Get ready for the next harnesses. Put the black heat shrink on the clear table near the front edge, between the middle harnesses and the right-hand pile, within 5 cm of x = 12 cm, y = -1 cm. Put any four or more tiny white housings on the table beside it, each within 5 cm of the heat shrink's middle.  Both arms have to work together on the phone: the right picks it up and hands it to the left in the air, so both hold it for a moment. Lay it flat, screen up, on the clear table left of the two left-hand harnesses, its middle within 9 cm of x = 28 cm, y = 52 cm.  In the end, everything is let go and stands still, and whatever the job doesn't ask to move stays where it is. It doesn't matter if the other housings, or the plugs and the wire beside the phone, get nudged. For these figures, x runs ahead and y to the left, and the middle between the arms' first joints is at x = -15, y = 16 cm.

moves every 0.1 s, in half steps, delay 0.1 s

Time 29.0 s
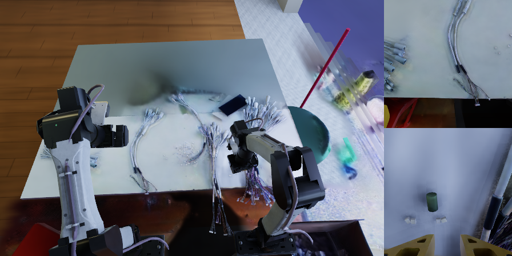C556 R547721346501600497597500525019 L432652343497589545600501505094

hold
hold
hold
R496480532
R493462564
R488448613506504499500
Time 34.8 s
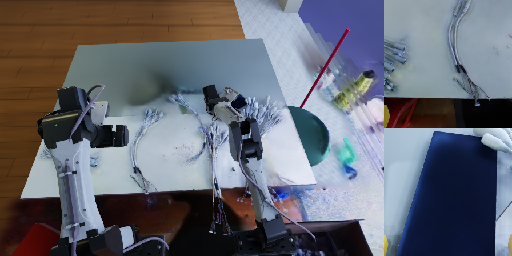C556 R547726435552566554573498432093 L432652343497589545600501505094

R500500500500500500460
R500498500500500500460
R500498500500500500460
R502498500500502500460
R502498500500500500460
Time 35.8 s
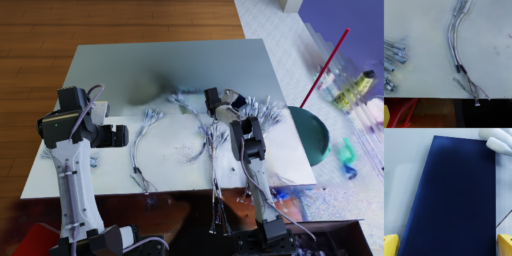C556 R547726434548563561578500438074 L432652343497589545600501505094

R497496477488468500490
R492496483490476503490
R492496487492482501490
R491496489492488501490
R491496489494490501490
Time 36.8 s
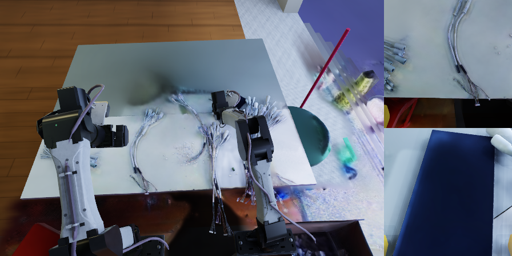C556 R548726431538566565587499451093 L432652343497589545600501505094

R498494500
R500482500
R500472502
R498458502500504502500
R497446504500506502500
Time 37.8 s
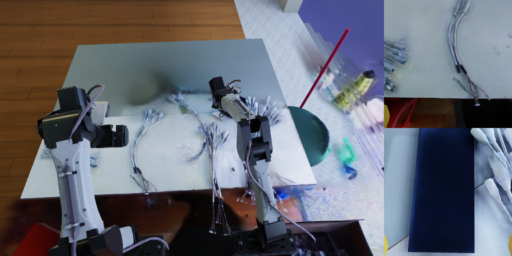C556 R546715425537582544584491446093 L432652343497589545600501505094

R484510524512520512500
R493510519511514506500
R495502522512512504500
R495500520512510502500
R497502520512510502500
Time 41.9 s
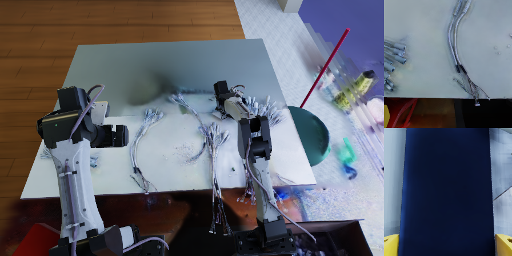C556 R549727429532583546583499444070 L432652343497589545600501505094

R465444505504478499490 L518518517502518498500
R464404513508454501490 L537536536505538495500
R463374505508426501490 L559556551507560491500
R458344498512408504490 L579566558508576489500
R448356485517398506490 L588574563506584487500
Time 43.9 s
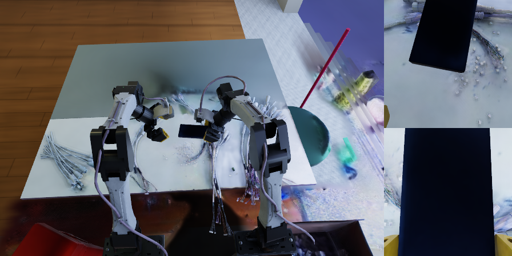C556 R512707383449586498507506600070 L474695383565576502508495400094

R466478513512484518490 L514490504505506493500
R470478514508490517490 L513490506505504493500
R470478514506494517490 L512494504503504494500
R470478514506494517490 L510496501
R475482507502496512490 L506500503
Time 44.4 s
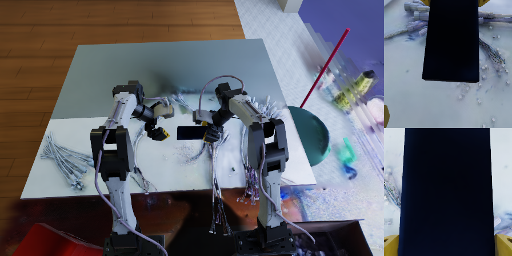C556 R510706384447585497498502600070 L476694384567574503506498400094

R481490503501496510490 L502504500
R488494502501498506490 L500504498
R496498501
hold
hold
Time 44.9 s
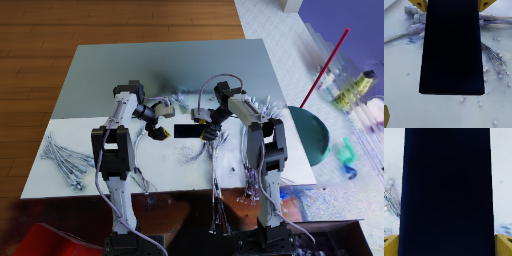C556 R508704384443582496496502600070 L476694384568573502505498400094

hold
L516514500
L534528501500502500500
L549544497
L550552491492502501500
L536550489488498500500
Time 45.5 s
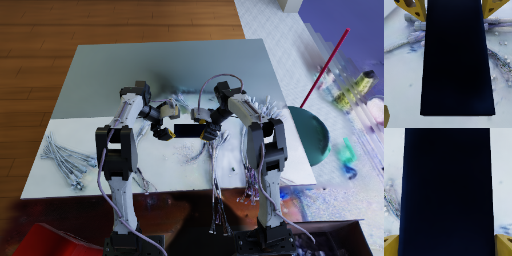C556 R507704384442582497496501600070 L483697385568573503501503400094

L523550491490496501500
L507540491490494501500
L501528490488494500500
L497520492490494501500
L497518494492496501500
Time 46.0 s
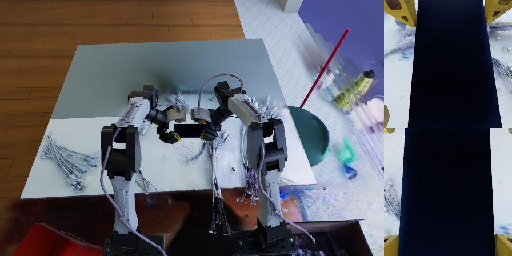C556 R507704384442582497496501600070 L487702385568573501501501400094

L497516492494496501460
L497516494494496501460
L499514494494496501460
R499500496 L497510495496496501460
R499500496 L497508495495498503460
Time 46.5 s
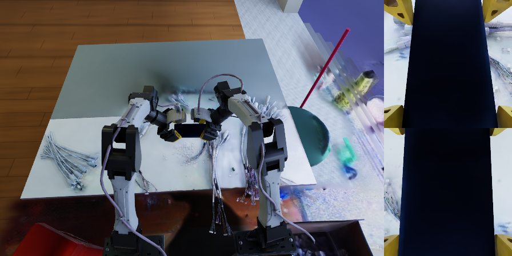C556 R508704385443582498496500600070 L487703385569572501501500400069

R497498495 L495506495495498503460
R497498495 L494506497495498503490
R497498495 L494506497
R497498495 L496506497
R497498495 L496504497
R499498496 L496504499
L496504499
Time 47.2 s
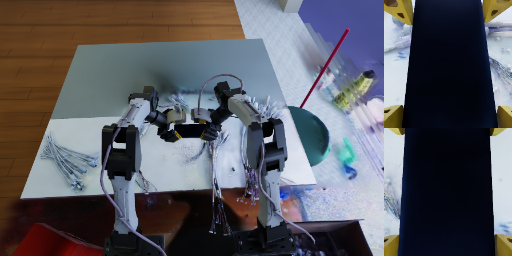C556 R508705384443582497496501600070 L487703384569572501501499400069

R498496500 L498504502
R498496500 L498504502
R500496500 L498502502
R500496500 L498502502
R500496500 L498502502
R498496500 L498502502
R498496500
R500496500500500500525
R500496500500500500525
R500496502500500500520
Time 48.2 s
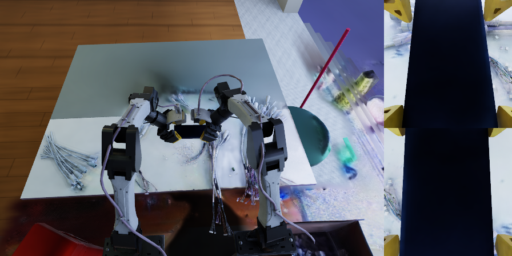C556 R507705384442581496496502600083 L486705384566575499504496400069

R507502505 L511478506511506491490
R509504505503502492500 L516464504514508486490
R509504505503502492500 L514464504514508486490
R532476504501504492500 L514466504512508488490
R552448503501504494500 L512470504511506491490
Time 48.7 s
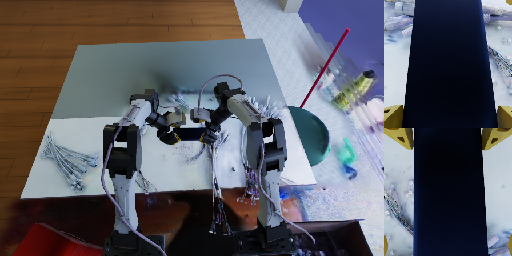C556 R507704383441581495496503600093 L486708383565576498505493400069

R570438490503526492500 L471474502511502493490
R586440478505546491500 L433476501508496497490
R584470447496566487500 L399482500508466499490
R574504434486576486500 L379492499506436501490
R569536427474584486500 L390494495498410500490
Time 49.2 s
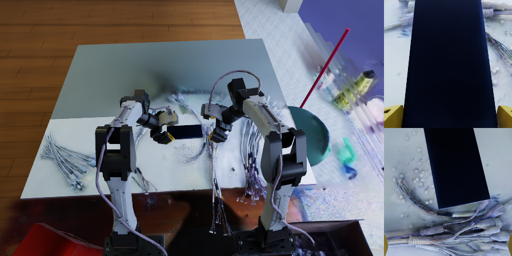C556 R518691378444582511515496599093 L476706384568573509511501401069

R571548427470590486500 L405494489488392496490
R573546429472592486500 L413502486481382493490
R575540430476594484500 L411512485475374488490
R574536432478594485500 L400520492475368488490
R574538432480594485500 L390524495477364489490
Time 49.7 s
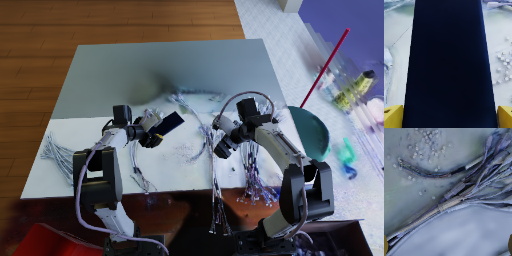C556 R529694363460587528561503580093 L460703384550568553567508426069

R570540433482594485500 L381522497481360489490
R572540433482594483500 L379518499487358492490
R564536446484582486500 L375512501492356497490
R559534454486570486500 L377508499498356500490
R542532472490548488500 L367502497504358503490
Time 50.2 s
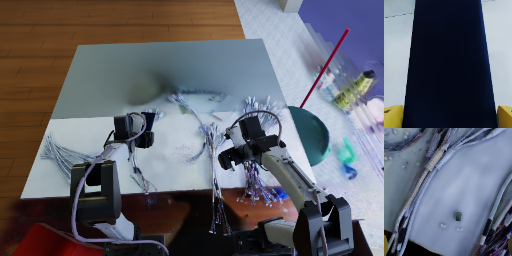C556 R539696350481592535591503541093 L442707383506573568600499493069

R531530482491532491500 L355502494505360505490
R522528489493520493500 L345510494505394509490
R518526488493514493500 L340512500509426511490
R516526488493510493500 L356530502508454513490
R516524490493508493500 L379552499504468513490
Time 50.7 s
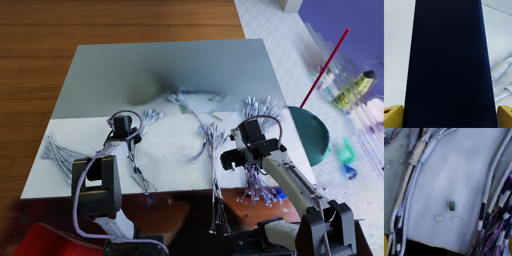C556 R542698348488592536596502528093 L421710381469573561587496549069

R511520491495506495500 L426580492494480511490
R509512495496504497500 L460598482489486509490
R504510499 L476584481487490508490
R502506500 L476562481489490509490
R502504500 L474540484493488509490
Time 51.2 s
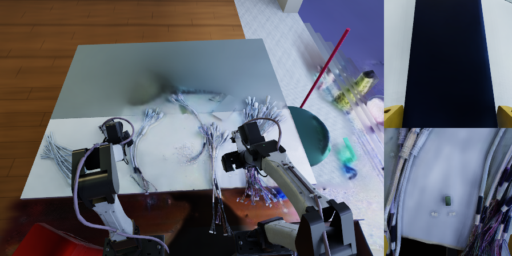C556 R544700347491593535597500525093 L412721382465571561584495554069

R502504500 L472532486495486509490
L472530484493486509490
L472530482493486509490
L472526482493486509525
L472524484493486509525
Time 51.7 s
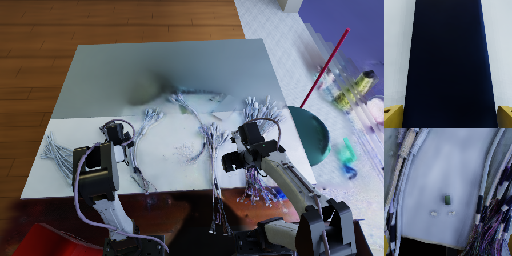C556 R544700347491594534597500525093 L412722383466571562585495553071

L472524482493486509520
L473526480491486509500
L475526480491486509500
L478522483491488507500
L493496491495492505500
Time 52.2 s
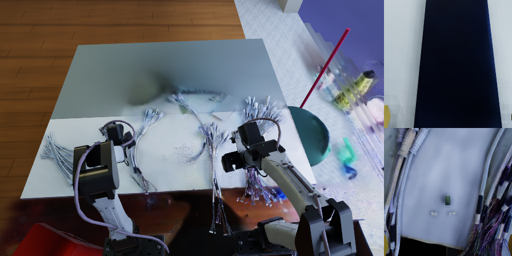C556 R544700347491594534597500525093 L410724382462571560583498556092

L508472497497494504500
L512442502
L507404509
L512364516505500497500
L515338520501500490500
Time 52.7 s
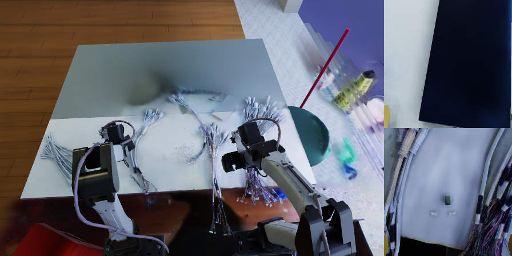C556 R544700347491594534597500525093 L410723376460578549581505559092

L516348527506500489500
L518372529512502490500
L519418523511502491500
L517446521513502494500
L513454522515502496500
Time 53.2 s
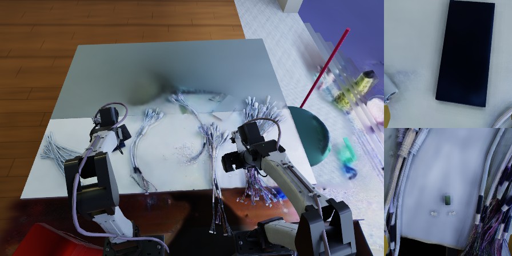C556 R544700347491594534597500525093 L411706376463583542580506559092

L513456520513502496500
L513456520513502496500
L513456520515502496500
L512460518512502498500
L510472512508502499500
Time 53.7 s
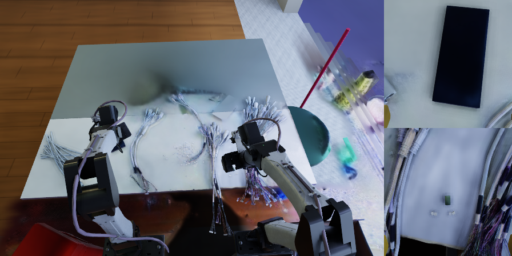C556 R544700347491594534597500525093 L412703377464582545580503559092

L507486507
hold
hold
hold
hold
